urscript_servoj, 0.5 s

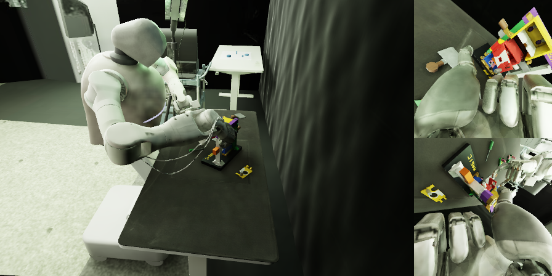R joints 73 -57 19 99 -71 27 -23, 464 -120 200, -22 54 -82, -95 6 29, 94, tips -67 -41 197, -70 -152 196, -28 -79 96, -7 -84 89, 10 -90 78. L joints 43 -59 12 117 122 3 6, 402 112 121, 98 -5 -20, -9 -98 -17, 92, tips -56 43 197, -57 151 197, -25 77 97, -6 79 93, 13 85 83. Camera 473 -1095 816, -6 84 -53, 100 7 0
servoj([1.2655, -0.9870, 0.3289, 1.7207, -1.2453, 0.4715, -0.3990]) # right
rq_move(4) # right
set_thumb([-0.067, -0.041, 0.197]) # right
set_index([-0.070, -0.152, 0.196]) # right
set_middle([-0.028, -0.079, 0.096]) # right
set_ring([-0.007, -0.084, 0.089]) # right
set_little([0.010, -0.090, 0.078]) # right
servoj([0.7523, -1.0272, 0.2149, 2.0373, 2.1272, 0.0536, 0.1121]) # left
rq_move(18) # left
set_thumb([-0.056, 0.043, 0.197]) # left
set_index([-0.057, 0.151, 0.197]) # left
set_middle([-0.025, 0.077, 0.097]) # left
set_ring([-0.006, 0.079, 0.093]) # left
set_little([0.013, 0.085, 0.083]) # left

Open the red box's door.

rq_move(0) # right
set_thumb([-0.067, -0.042, 0.197]) # right
servoj([0.7351, -1.0960, 0.2122, 2.0573, 2.1263, 0.0447, 0.0605]) # left
rq_move(11) # left
set_index([-0.057, 0.150, 0.197]) # left
set_middle([-0.026, 0.077, 0.097]) # left
